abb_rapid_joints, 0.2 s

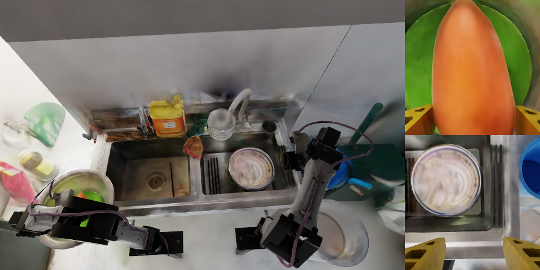R joints -36 71 70 -69 -14 -33, 233 -328 387, 41 1 -91, 1 -100 -1, 49. L joints 80 100 69 -57 23 64, 114 508 260, 39 -4 -92, 26 -95 15, 60. Camera -101 11 1140, 53 0 -85, -5 -100 -2
T_ROB_R: MoveAbsJ [-35.7,70.8,69.7,-69.2,-14.3,-33.3], vmax, fine, tool0;
T_ROB_R: g_MoveTo 49.4;
T_ROB_L: MoveAbsJ [80.4,100.4,68.9,-57.3,23.2,63.7], vmax, fine, tool0;
T_ROB_L: g_MoveTo 60.1;

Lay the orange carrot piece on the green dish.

T_ROB_R: g_MoveTo 50.0;
T_ROB_L: MoveAbsJ [80.4,101.0,67.5,-54.8,23.8,63.8], vmax, fine, tool0;
T_ROB_L: g_MoveTo 19.3;
